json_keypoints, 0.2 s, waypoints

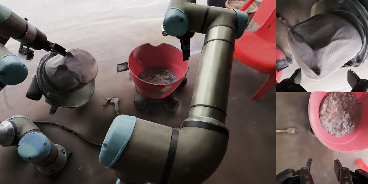R 561 -188 437, 13 -19 -97, 94 33 6, 44. L 371 363 428, 48 1 -88, -1 100 0, 87. Camera -73 -208 975, 55 21 -81, 36 -93 0
{"right": {"points": [544.6, -164.8, 553.5, 530.3, -198.6, 434.9, 591.0, -177.5, 439.0]}, "left": {"points": [313.0, 362.4, 532.8, 370.1, 417.1, 427.8, 371.5, 309.7, 427.6]}}

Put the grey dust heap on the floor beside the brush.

{"right": {"points": [569.0, -146.2, 555.8, 548.2, -175.9, 436.8, 612.1, -161.6, 440.1]}}
